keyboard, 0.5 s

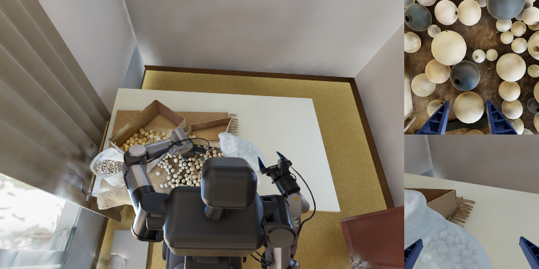R 356 1079 429, -27 28 92, 96 -2 29, 101. L -84 1289 537, 8 98 18, -9 19 -98, 37. Camera 1315, 1 89 46, 100 -1 0

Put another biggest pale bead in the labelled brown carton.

L> r5 s2 x15
